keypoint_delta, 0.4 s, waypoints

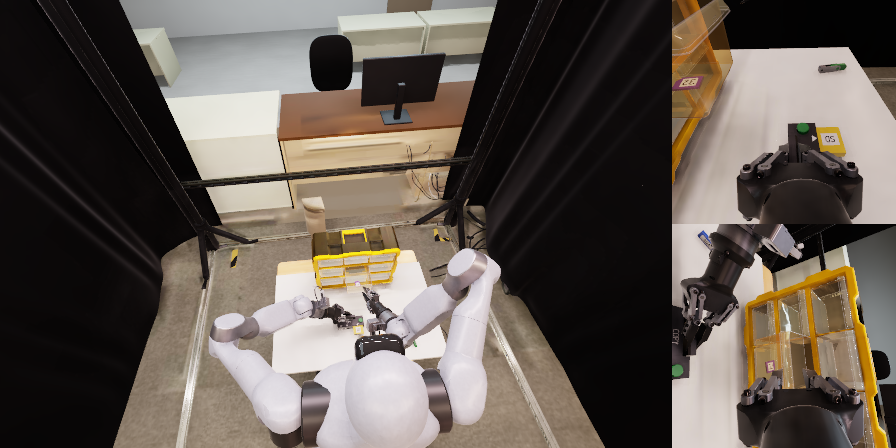R 90 1159 556, -36 46 81, 2 -86 51, 29. L 39 1338 505, 76 65 8, 11 -1 -99, 13. Camera 1383, -2 78 63, 100 3 0

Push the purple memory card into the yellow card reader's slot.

R470470525526533479561545498 L500500500499500511501500489
